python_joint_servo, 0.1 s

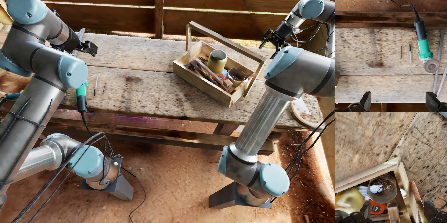R joints 68 -55 56 -71 -77 -144, 663 -426 228, -24 33 -91, -86 -51 4, 87. L joints 71 -126 112 -102 -81 -16, 372 421 412, 46 1 -89, -1 100 1, 87. Camera -180 44 963, 50 3 -86, 9 -100 2
right.servo_j([1.179, -0.962, 0.986, -1.236, -1.353, -2.519])
right.gripper.move(0.087)
left.servo_j([1.247, -2.208, 1.961, -1.784, -1.413, -0.283])
left.gripper.move(0.087)

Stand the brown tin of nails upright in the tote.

finish()
